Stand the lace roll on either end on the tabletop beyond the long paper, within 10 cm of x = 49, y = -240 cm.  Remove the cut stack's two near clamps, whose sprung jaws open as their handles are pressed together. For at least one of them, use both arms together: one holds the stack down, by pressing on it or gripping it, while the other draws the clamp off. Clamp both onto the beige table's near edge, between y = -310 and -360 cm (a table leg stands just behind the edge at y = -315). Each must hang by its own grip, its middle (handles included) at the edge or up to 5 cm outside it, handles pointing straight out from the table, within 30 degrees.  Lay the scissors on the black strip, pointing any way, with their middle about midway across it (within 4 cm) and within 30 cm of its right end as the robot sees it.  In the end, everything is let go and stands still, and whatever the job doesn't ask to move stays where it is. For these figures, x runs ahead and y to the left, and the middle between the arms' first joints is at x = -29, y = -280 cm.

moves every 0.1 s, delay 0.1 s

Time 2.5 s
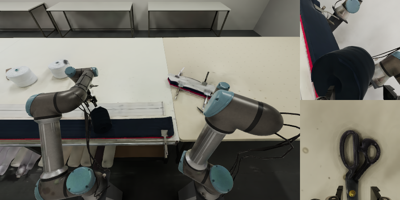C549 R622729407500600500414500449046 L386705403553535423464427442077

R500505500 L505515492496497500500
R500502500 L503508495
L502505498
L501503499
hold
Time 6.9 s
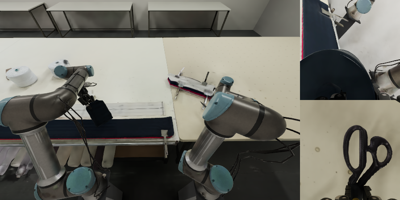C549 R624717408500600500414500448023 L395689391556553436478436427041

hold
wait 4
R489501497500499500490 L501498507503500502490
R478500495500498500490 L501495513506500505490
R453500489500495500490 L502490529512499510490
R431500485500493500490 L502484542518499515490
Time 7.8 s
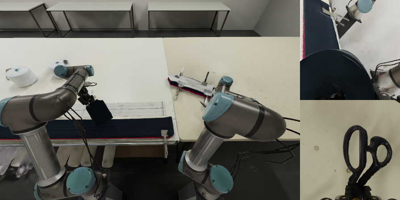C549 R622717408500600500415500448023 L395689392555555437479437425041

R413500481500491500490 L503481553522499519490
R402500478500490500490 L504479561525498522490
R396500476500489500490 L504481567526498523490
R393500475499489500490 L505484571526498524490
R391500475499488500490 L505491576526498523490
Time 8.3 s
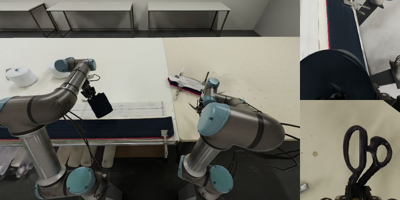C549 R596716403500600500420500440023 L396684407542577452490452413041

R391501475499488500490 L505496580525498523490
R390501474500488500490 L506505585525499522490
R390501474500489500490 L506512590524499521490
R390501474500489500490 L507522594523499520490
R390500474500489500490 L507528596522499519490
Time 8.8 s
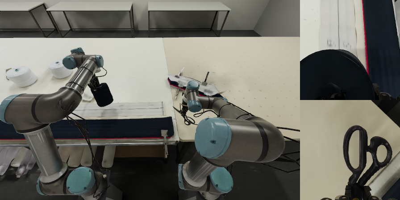C549 R563716396500600500428500431023 L397684431522594475501475403041

R390500474500489500490 L507534591520499518490
R390500475500488500490 L506538586519499516490
R391501475500488500490 L505543567515499513490
R391501475500488500490 L504546550511499509490
R393502475500489500490 L503544532507499506490
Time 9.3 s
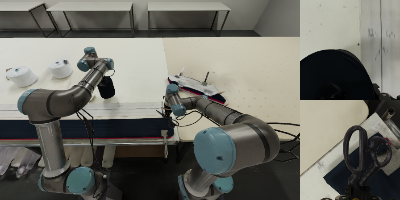C549 R530716388500600500437500423023 L399694457504600495504495400041

R395503475499489500490 L502541518504499503490
R407510478499490500490 L501532509
R419517481499492499490 L500524505
R441529486500494500490 L500516502
R460538490500496500490 L500510501
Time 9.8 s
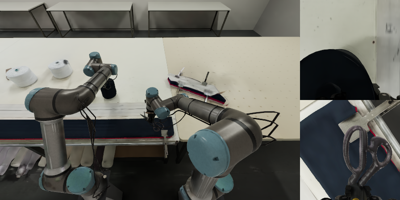C549 R500718382500600500445500416023 L399705463501600500505500400041

R477539494 L500506501
R488538497 L500504501
R495531498 L500503501
R498523499 L500503501
R499516499 L500503500
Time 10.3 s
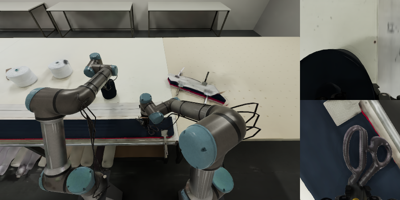C549 R493728380500600500448500415023 L399706463501600500505500400041

R500510499 L500502500
R500506499500500500524 L500501500499500500531
R500503499500500500524 L500500499499500500531
R500502499500500500524 L500499499499500500531
R500501499500500499524 L500499499500500500531
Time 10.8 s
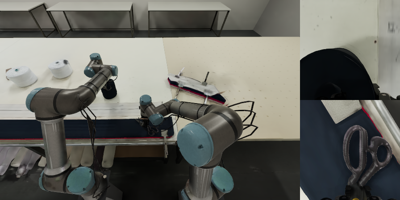C549 R492731380500600500448500415026 L399707463500600500505500400044

R500501499500500499517 L500498500500500500525
L500498500500500500510
L500498500
L500498500
hold
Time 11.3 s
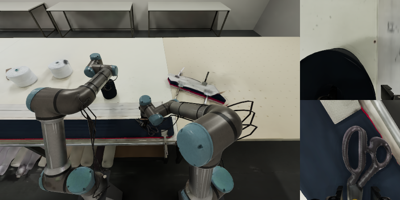C549 R493732379501600500448500415047 L399707463500600499505499400071

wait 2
R500490501 L500492500
R500480501 L500484500
R501460502 L501468500
R502442503 L501455500
R509436512501501502500 L509448499501499499500
R516435521502501503500 L517446499502497498500
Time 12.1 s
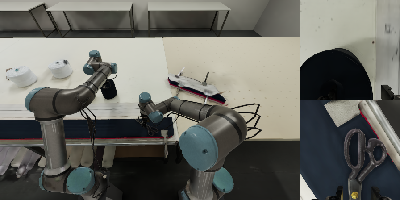C549 R493724380501600500448500415046 L399700463500600499505499400071

R529447540503502505495 L541457496504492495500
R541458556504503506495 L562468495505488493500
R553472573506504507491 L585482492507484490494
R562483586507505508491 L601493491508481488494
R568490594508506509491 L611499489509478486491
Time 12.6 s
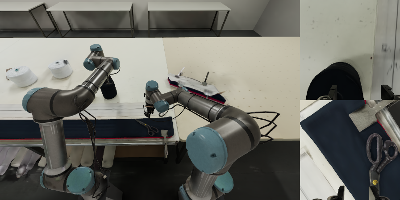C549 R502709393496600503446501416042 L413688463506600504514503401071

R572494599509506510492 L617503489510477485490
R574497601509506510491 L620504488510477485493
R574497602509506510492 L621505488510477485494
R575498602509506510491 L621505488510477485494
R575498602508507510492 L622506488510476485495
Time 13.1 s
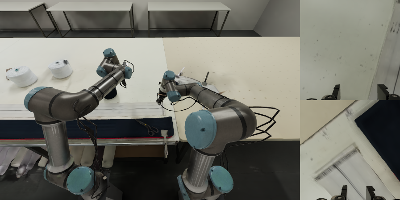C549 R522707422486598512440502420031 L448688460517597517538510408061

R575498602508507510491 L622506487510476485494
R576498602508507509492 L621506487510476485495
R576498602509506509491 L621505487510476485494
R576498602509506509492 L621505488510477485494
R576498602509506510491 L621506488510477485494
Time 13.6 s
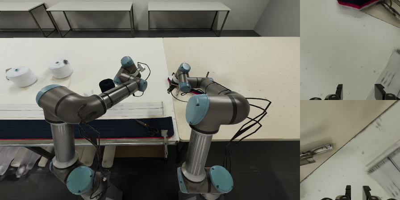C549 R544706453478595522434502424021 L485689457526591533561512422054

R575499602509506510492 L621508488510477485494
R575499602509506510491 L621508488510476485494
R575499602509506510492 L621508488510476485494
R575499602508506510491 L619509489510476485494
R575499601508506510492 L618510489510477485494
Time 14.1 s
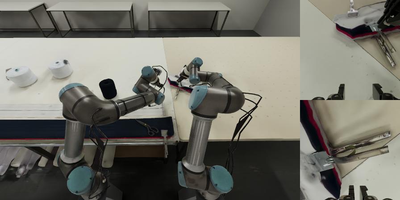C549 R566706485470590532430502429011 L521691454529582550580508440046

R572503596508506509491 L607517491509479486494
R568507591508506509492 L598523493509481488495
R556520574506505507495 L576536498507486491500
R545531558505504506500 L557548503505490493500
R530543538503503504500 L537550505503494496500
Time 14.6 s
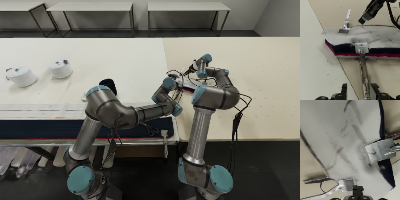C549 R586707513464584541425500434001 L552696452527573563591502459039

R519552523502502502500 L522548507501496498500
R511548513 L512536505
R506542507 L506524504
R503530503 L503515502
R502522501 L501509501
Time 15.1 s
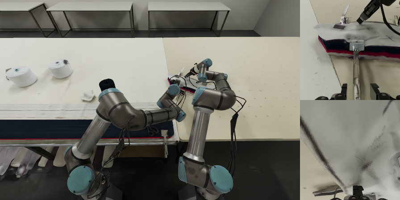C549 R592720521463582543424500435000 L560707454526571565593500463040

R501514500 L500506501
R501509500 L500504500
R501506500 L500503500
R501504500 L500502500
R501503500
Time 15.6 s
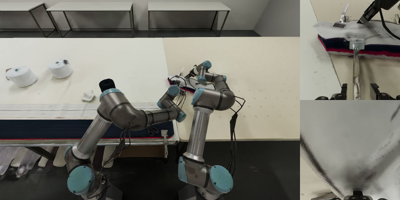C549 R592724521463582543424500435000 L560709454526571565593500463040

R501502500
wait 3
L502505505500501500500
R500502499 L503511511
R500503499 L506522520500503500500
R500504499 L508532529500503500500
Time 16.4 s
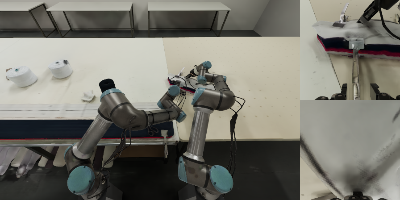C549 R593724521463582544424500435000 L560710455526571565593500463040

R500505499 L509535532500503500500
R500505499 L510535532
R500505499 L508529527
R500505499 L507523521
R500505499 L504516514500501500460
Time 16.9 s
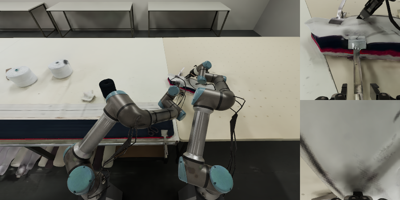C549 R593724521463582544424501435000 L563719463528571565592500460040

R500505499 L503510509500501500460
R500505499 L501506506500501500460
R500505498 L500504504
R500505498 L500503503500500500474
R500505498 L499502502500500500483
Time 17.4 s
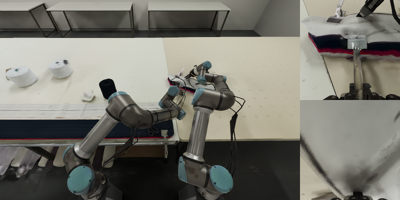C549 R593724521463582544424501435000 L564722466529571564591500460017

R500505498 L499504501502500499483
R499505498 L498505500504500499483
R499505498 L498508499508500497490
R499505498 L497511497511499495490
R499505498 L496514495514499494490
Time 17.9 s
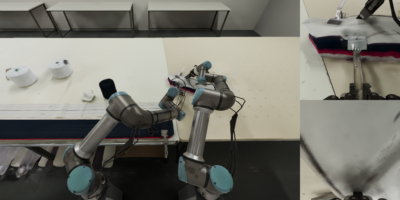C549 R593724522463582545424501435000 L565722466530568567591499460017

R499505498 L496517494515499494490
R499505498 L496517493513500495490
R499505498 L496517494511500496490
R499505498 L497515495507500498490
R499505498 L497512496504500499490
